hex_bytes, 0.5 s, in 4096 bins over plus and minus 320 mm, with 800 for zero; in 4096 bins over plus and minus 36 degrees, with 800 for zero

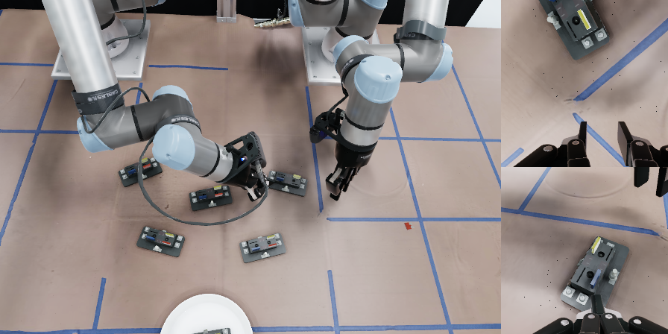R 90 778 409, 67 73 16, 23 0 -97, 0. L 249 737 370, 1 97 -24, 68 16 71, 32. Camera 798, 5 86 50, 100 -6 0

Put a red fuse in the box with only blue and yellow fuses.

800800800800800800FED54D8DC8AC5EE8B3009A2F
